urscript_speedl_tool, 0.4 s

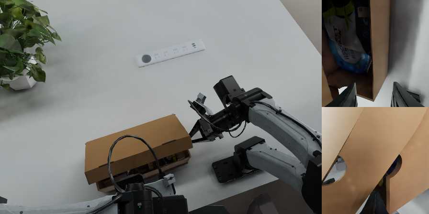R 87 711 223, -80 51 -32, 49 86 15, 0. L -75 672 79, -15 90 41, 30 44 -85, 39. Camera 827, 0 91 42, 100 0 0

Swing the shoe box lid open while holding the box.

speedl(in_tool([0.000, 0.002, 0.000, -0.01, 0.00, 0.00]), a=5) # right
rq_move(255) # right
speedl(in_tool([0.000, 0.000, 0.000, 0.00, 0.00, 0.00]), a=5) # left
rq_move(155) # left
